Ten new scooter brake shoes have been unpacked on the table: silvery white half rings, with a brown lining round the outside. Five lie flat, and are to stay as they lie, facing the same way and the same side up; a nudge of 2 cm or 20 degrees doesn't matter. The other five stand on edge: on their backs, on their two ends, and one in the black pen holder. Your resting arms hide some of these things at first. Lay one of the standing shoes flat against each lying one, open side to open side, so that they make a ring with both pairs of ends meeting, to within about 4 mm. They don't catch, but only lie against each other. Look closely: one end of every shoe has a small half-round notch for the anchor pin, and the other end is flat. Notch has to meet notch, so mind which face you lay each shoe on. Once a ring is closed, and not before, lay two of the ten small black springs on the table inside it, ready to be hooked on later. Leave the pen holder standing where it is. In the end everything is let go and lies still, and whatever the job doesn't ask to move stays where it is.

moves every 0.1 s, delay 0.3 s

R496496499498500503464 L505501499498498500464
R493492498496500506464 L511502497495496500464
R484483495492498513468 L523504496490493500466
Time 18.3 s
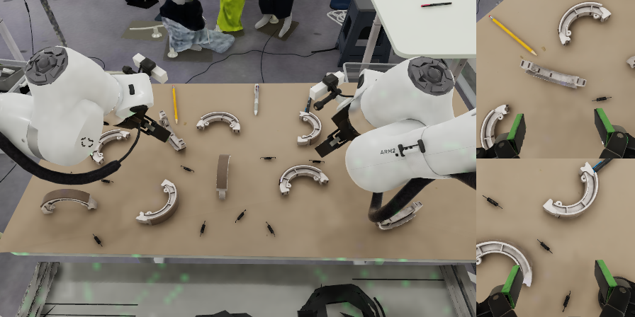C549 R554651398481587545578485561082e605538280 L447646403519585549583512446082e399539278

R479477493489498517477 L531505495487490500475
R470468490485497525487 L543508492483485501483
R466463490482497528500 L551509490480482503492
R463460490481495531500 L554510490479481505500
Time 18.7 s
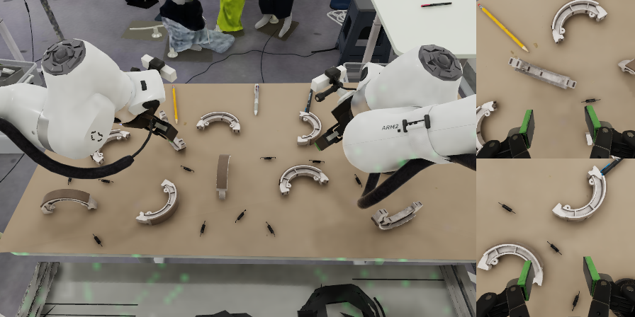C549 R549647397471588538579499562054e609538280 L454647401517590541587506452058e402539281

R464460491481496529500 L554509492479481505500
R470468493484497525500 L544508493483483505500
R475475495487497519500 L538505494487486505500
R483484497491498513500 L523502497492491504500
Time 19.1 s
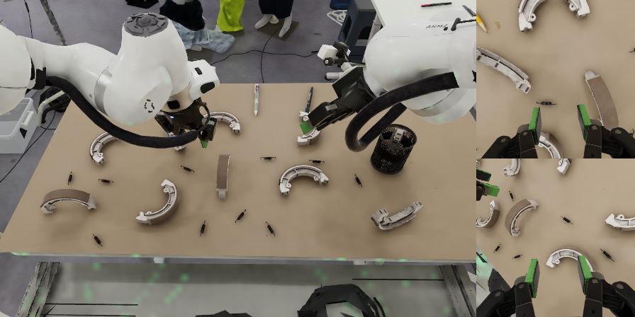C549 R536632392437576513568546558046e618539282 L474652397507598517597498476046e410540294

R488488499494498509500 L516501498494494503500
R495495500498499504500 L506500500498497501500
R498499501 L502499500
hold
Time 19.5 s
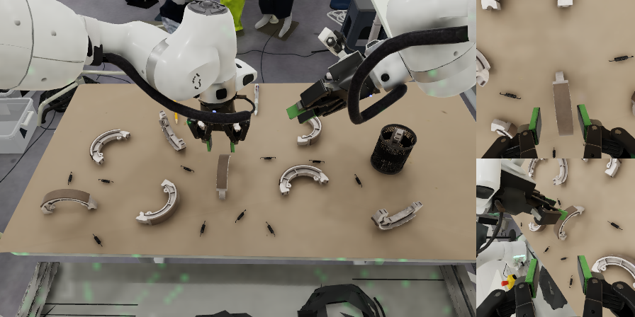C549 R527623389420560498552570549046e618539286 L488654395500600500600500493046e416545308

hold
hold
hold
L500503499
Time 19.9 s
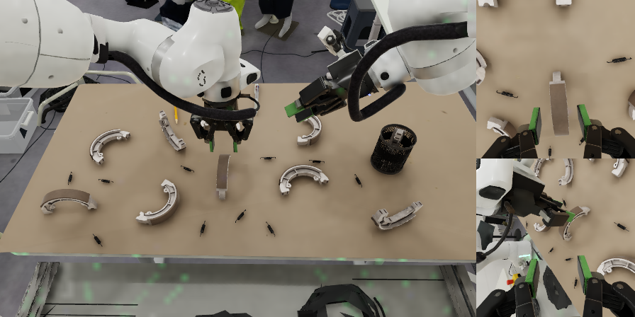C549 R526622389419558497550572549046e617539287 L489654395499600499600501495046e417546310

L500507499
L500513499
L501518500501499500500
L501520500
L501520499
L500514500501500501500
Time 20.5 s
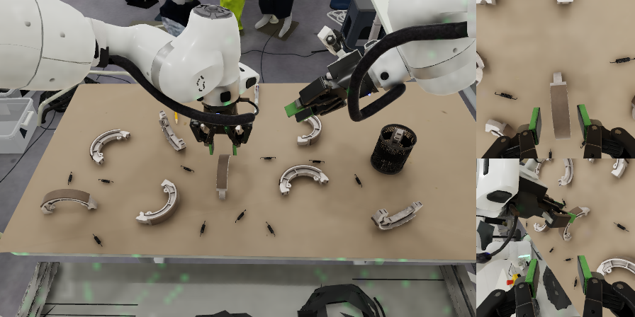C549 R526622389419558497550572549046e617539287 L489657394499600499600501495046e417546310

L500510500
L501504500
hold
hold
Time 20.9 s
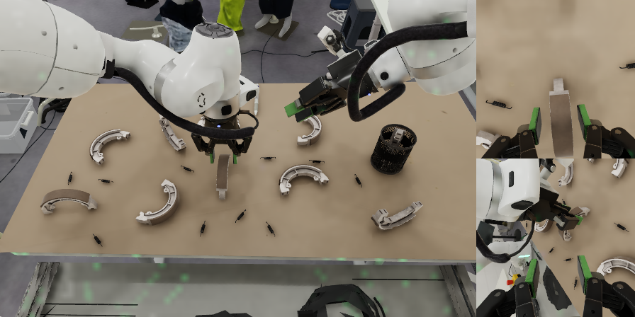C549 R526622389419558497550572549046e617539287 L489664394499600500600501496046e418547312

hold
hold
L501500501500500500460
L501500501500500500460
L500500500500500500460
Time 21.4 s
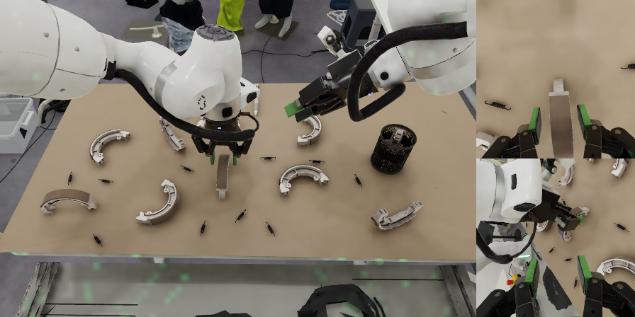C549 R526622389419558497550572549046e617539287 L489665394498600501600502496046e418547312

L500500500500500500465
L500496500500500500474
L500492500500500500474
L505481500501498496474
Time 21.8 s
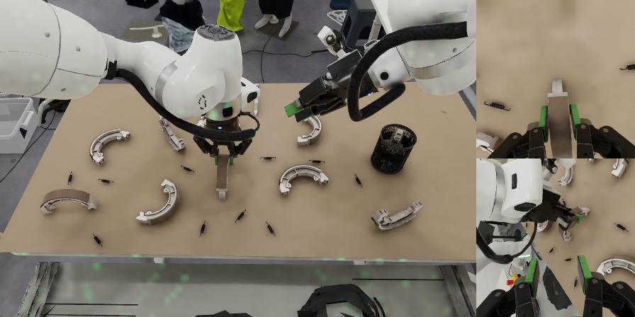C549 R526622389419558497550572549046e617539287 L489665394499600501600501496026e419547312

L511472501503496492490
L521462502505493485490
L528458502506491480490
L538455504506488472490
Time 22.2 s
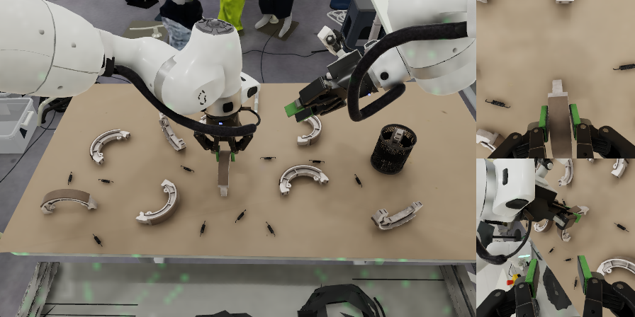C549 R526622389419558497550572549046e617539287 L491660395502600502600498498026e418546310

L543455504506486468490
L539463504504488470490
L533470503503491475490
L523478503501495482490
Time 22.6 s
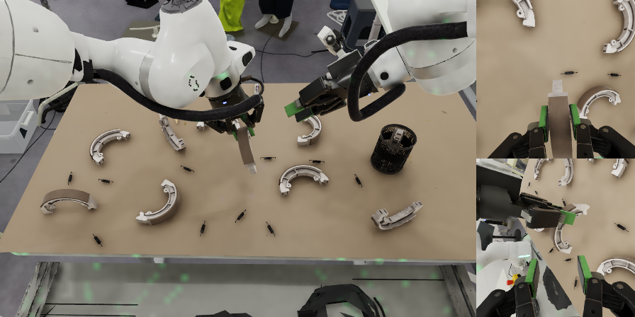C549 R526622389419558497550572549046e617539287 L504642398532594515593466512026e414543301

L515484502501497488490
L506493501500499495490
L503496501
hold
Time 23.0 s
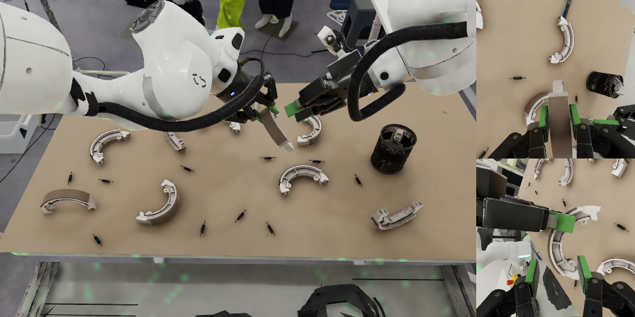C549 R526622389419558497550572549046e617539287 L516631400557578524576438520026e414542297

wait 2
R498501499500501499500
R495502498
R489506497500500497500
R485508497
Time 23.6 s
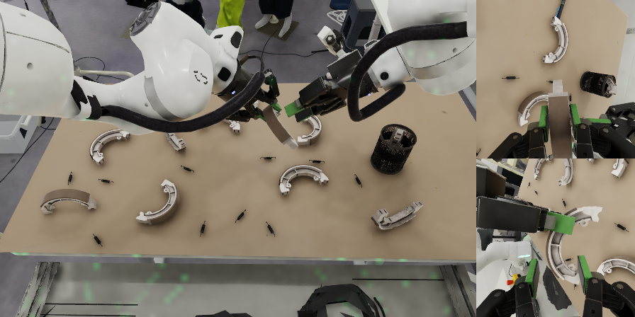C549 R526622390419558497550572549046e617539287 L517630400559577525574436520026e414542297

R484510499500501498500
R485510500
R490507500
R494505500
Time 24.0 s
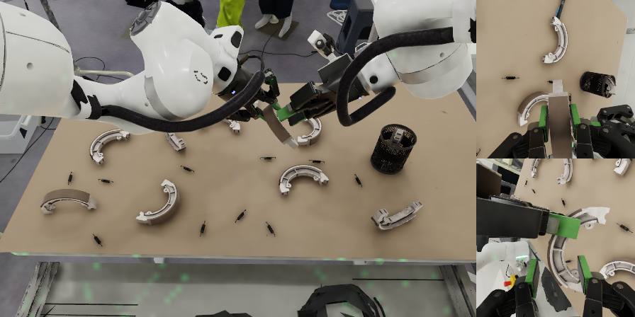C549 R522625388420561497552570549046e615539288 L517630400559577525574436520026e414542297

R498501500
hold
hold
hold
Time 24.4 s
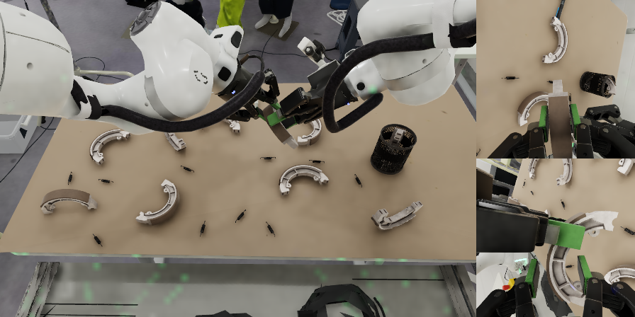C549 R518627388421561498552570549046e612539290 L517630400559577525574436520026e414542297

R500500500500500499460
R500500500500500499460
R500500500499500499460
R501500500499500500467
R501500500500499500477
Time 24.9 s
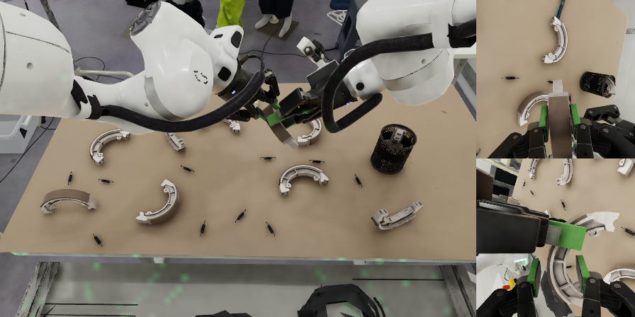C549 R518627388421561498553570549037e612539290 L517630400559577525574436520026e414542297

R500500500500499500479
R500500500500500500479
R500500500500500500479
hold
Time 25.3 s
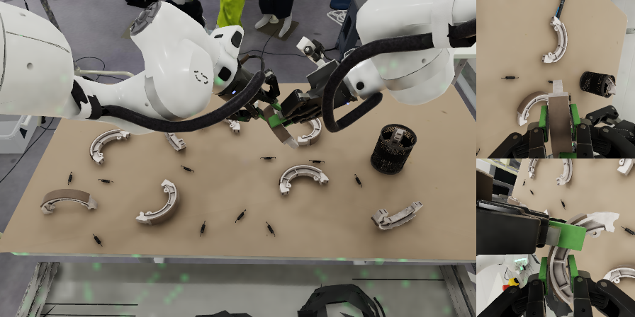C549 R518627388421561498553570549021e612539290 L518630400559576525574436520026e414542297

hold
L499500500500500500521
L499500500500500500521
R502503500 L497498499500500500521
R503504501 L496495498500500500515
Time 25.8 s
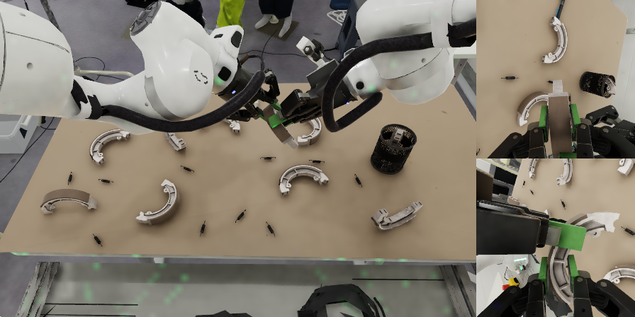C549 R518627388421561498553570549021e612539290 L518630400559576525574436520026e414542297

R506510509500501496490 L490495497500499501506
R507516515499503493490 L484496498499498503500
R507525528498506485490 L471503500497496508500
R507529535497509479490 L464506501496494512500
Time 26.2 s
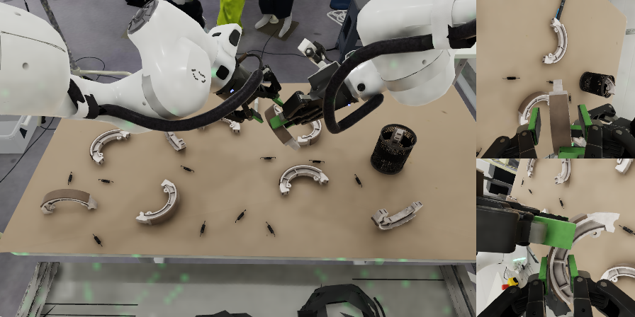C549 R519629389422562498554569548021e610539291 L516628400559576526574436520047e413541295

R505534548497513471490 L454517505495492517500
R504536554498516467490 L451524507495490520500
R504537556500518467490 L447531511495488522500
R504536552502517469490 L447531512496488522500
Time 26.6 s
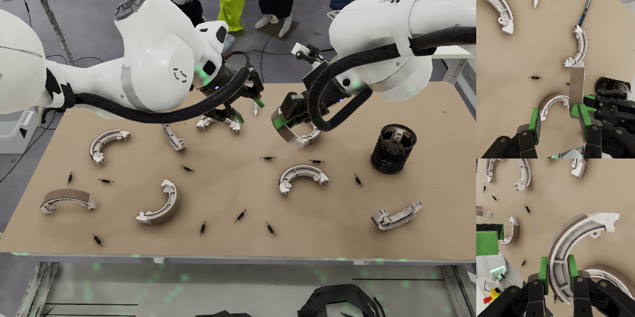C549 R523642403443582505577551537021e598541299 L501631400544586525581449530047e411540292

R504529541503514476490 L449532511497488522500
R503523532503511481490 L451530512498488521500
R501514518502506489490 L459525510500490518500
R501509511501503494490 L467520509500492514500
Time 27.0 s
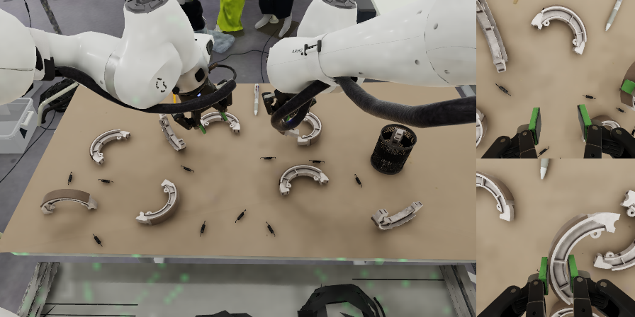C549 R524656422481597516597515519021e581548310 L481643403515596523586475545047e410540294

R500503503 L479513505500494510500
L486508504500496507500
R499498500 L496503502501498503500
hold
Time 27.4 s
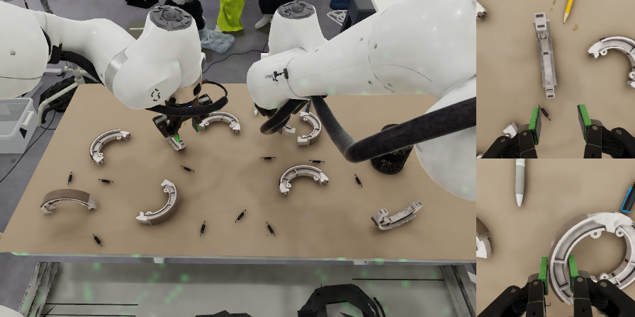C549 R524662429497598519599501511021e571554315 L464652405489597521582497557047e411542300

hold
hold
hold
hold
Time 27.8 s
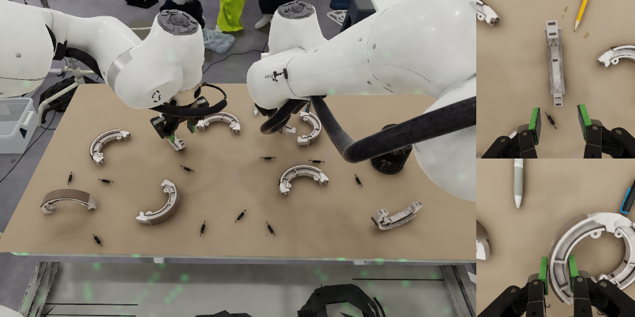C549 R524662429497598519599500511021e571554316 L462654406484596522581500559047e411542302

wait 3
R501503500 L499503501500500500489
R501505500499500499490 L499506502499500500489
R502511500499500498490 L498513503499500500491
R502516501498500497490 L498517504
R504518501498500497490 L498519505
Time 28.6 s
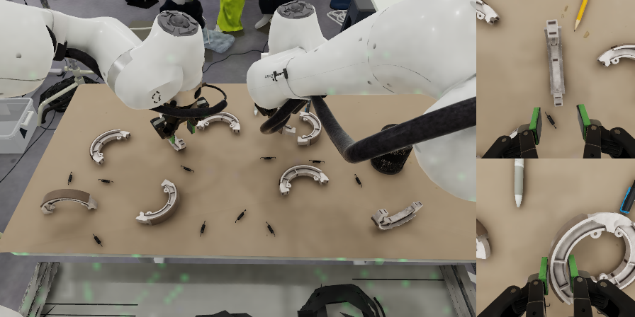C549 R524662429498598519599500511021e571554316 L461654406484596521581500559041e411542302

R504515502 L497519505
R503509501499499499490 L498513504
R502506501 L499509503
R501505500 L500503501
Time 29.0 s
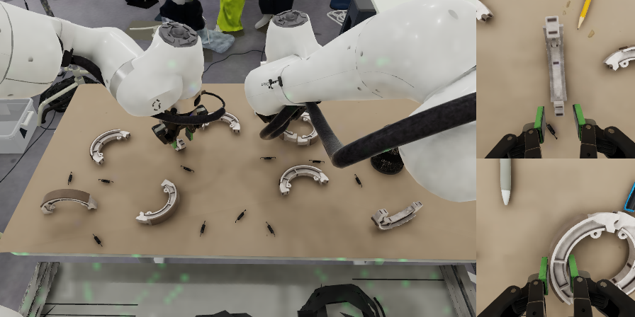C549 R526668428502599517599496511021e568556317 L460661407484597521581501559036e411544306

R501503501
R501502501
R500502501
R500502501
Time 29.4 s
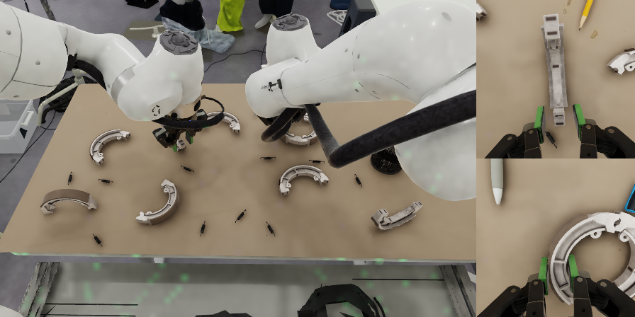C549 R527670428503599516599496512021e568557318 L460665408484597521581501559036e412544308

R500502501
R500502501
R500502500
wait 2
R500502500500500500517 L500500500500501500465
R500501500500500500517 L500499500500501500465
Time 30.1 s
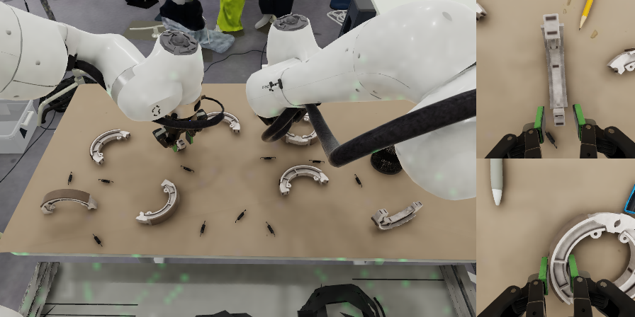C549 R527670428502599516599496512021e568557318 L460665408484597521581501559036e412544309

R500495500500500500517 L500500500500500500466
R499486501500500500509 L499500500500500500475
R499471500 L500496499500500500484
R500460498499500500500 L500492499500500500486
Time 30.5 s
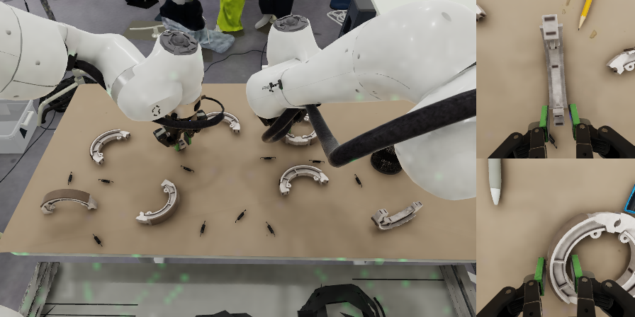C549 R527671428502599516599496512034e568557318 L460664408484597521581500558020e412544308

R493448496499500505500 L502483499498502498486
R486444495498500509500 L503476499497504495486
R474444493496500516500 L507468499494509489490
R466447492494500520500 L510464497492513485490
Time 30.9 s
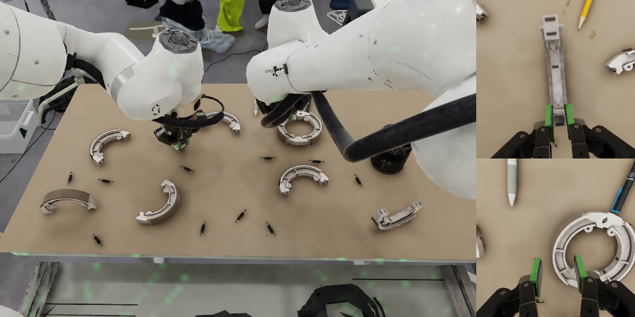C549 R526658429500599516599498512038e572554316 L460663408485597521581500558014e411544307

R456454491493499526500 L515462496490517479490
R473475494495499516500 L511476497493511485490
R470477493496499518500 L513476497493513482490
R466475492495500519500 L519470496494519475490
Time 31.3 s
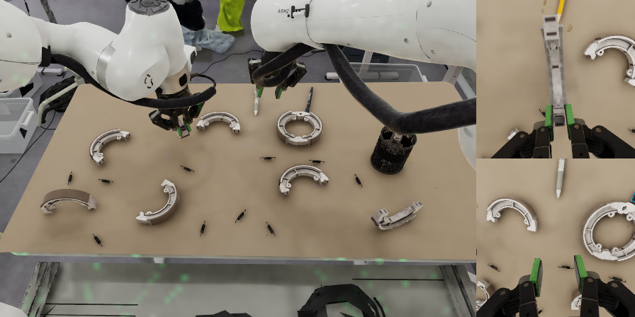C549 R514635426476597510597523511038e579549312 L464650408504599514588490546014e409542302

R460466492495499523500 L524456497493523466490
R479479495496499514500 L518458497496522466490
R484488496498499510500 L522461497497520467490
R492495497499499504500 L520469499499515472490
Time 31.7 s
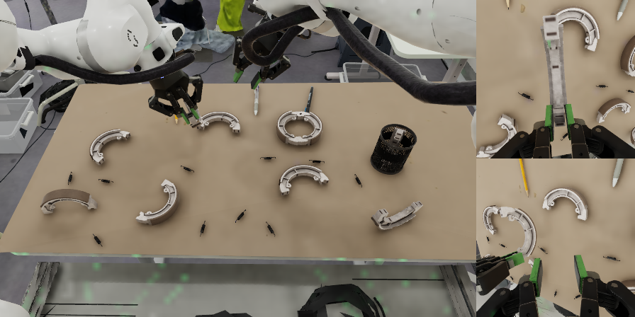C549 R500624422450586503586550509038e582548313 L471638407537593501590464527014e407541300

R497498499 L515474500500512476490
L510481499501507483490
L507487499501504489490
L504493500501502495490
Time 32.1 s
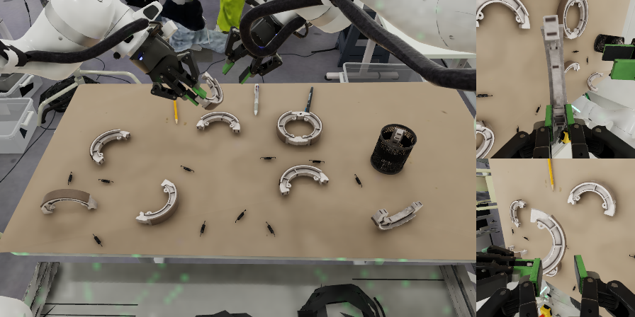C549 R495620421440580500580560508038e582548313 L478624406571569485570429506014e405542305

L502496500
hold
L500498500
L501497500
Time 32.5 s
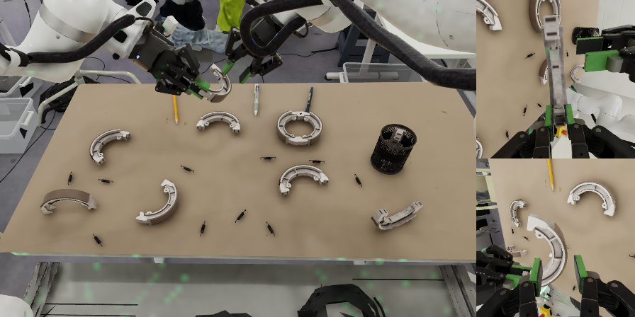C549 R495620421440580499580560508038e582548313 L481620406579559482560420501014e404543307

hold
hold
hold
hold
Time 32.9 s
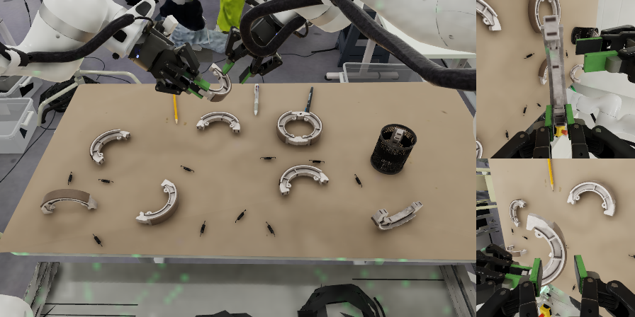C549 R495620421440580499580560508038e582548313 L481620406579559482560420501014e404543307

R498502499500500500508
R496504499500500500508
R493509499499500500505
R490512500
R488514500500501499500
R488513500
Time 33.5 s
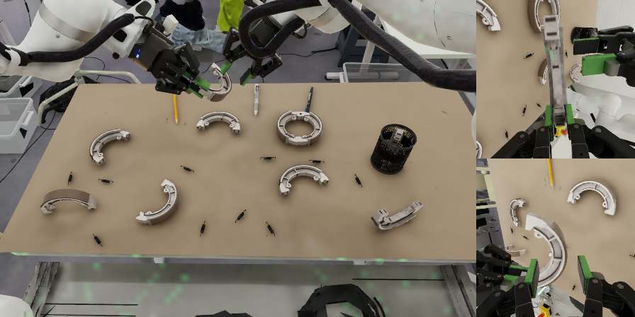C549 R494621420440580499580560508046e582549313 L481620406579559482560420501014e404543307

R492509499
R496506500
R498502500
hold
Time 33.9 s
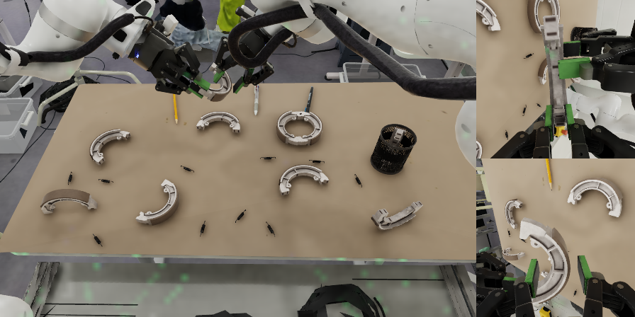C549 R490626420442581499581558507046e579550315 L481620406579559482560420501014e404543307

hold
hold
hold
hold
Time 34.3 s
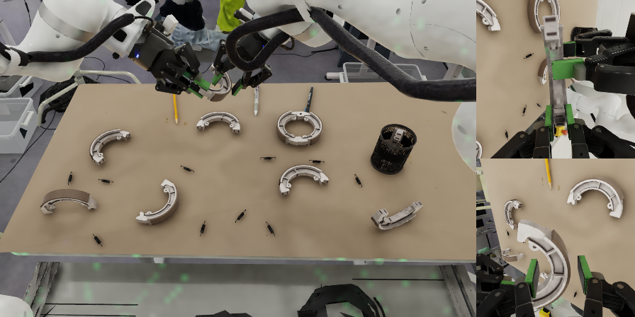C549 R489627420442581499581558507046e579550315 L481620406579559482560420501014e404543307

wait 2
R500500500499500500460
R500500500499500500460
R501500500499500500460
R501500501500500500467
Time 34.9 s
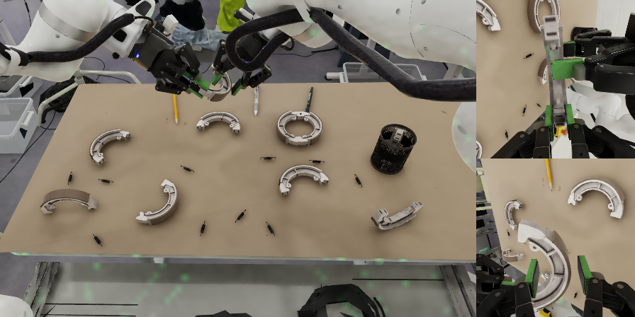C549 R489627420441581499581559507042e579550315 L481620406579559482560420501014e404543307

R500500500500500500477
R499500500500500500479
R499500500500500500479
R499500500500500500479
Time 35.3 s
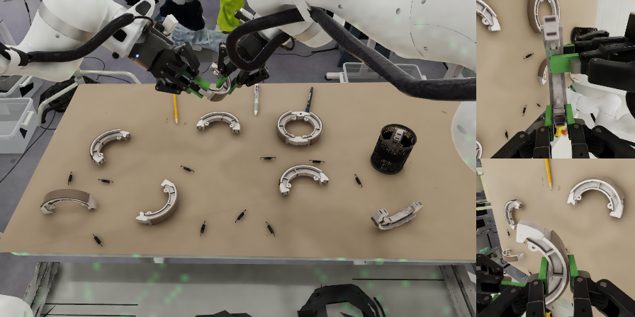C549 R489627420441581498581559506021e579550315 L481620406579559482560420501014e404543307

R500499500 L500501499500500500521
L500500499500500500521
R502501500 L498499500500500500521
R505504499 L495497502500500501514
R507509497498503498490 L486497501498498503506
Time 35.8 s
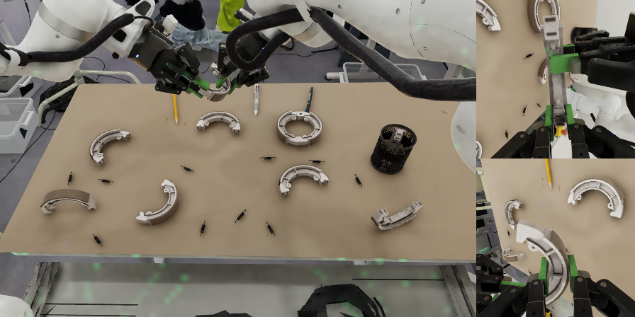C549 R489627420441581498581559507021e579550315 L481620406579559482560420501017e404543307

R508511496496506497490 L479498498496496506500
R506515494491513493490 L467503491492491510500
R505518494488518490490 L461508486488487514500
R499523495486525486490 L453517479485481519500
